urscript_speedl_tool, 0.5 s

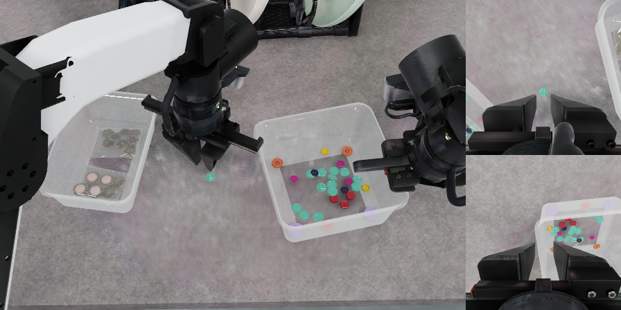R 191 607 353, -9 96 26, -99 -6 -13, 23. L -62 663 419, 0 100 -10, -88 5 48, 18. Camera 717, -3 84 54, 100 3 0

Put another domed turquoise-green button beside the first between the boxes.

speedl(in_tool([-0.045, 0.051, 0.025, 0.13, 0.22, 0.44]), a=5) # right
rq_move(195) # right
speedl(in_tool([0.084, 0.019, -0.076, 0.02, -0.38, 0.21]), a=5) # left
rq_move(174) # left
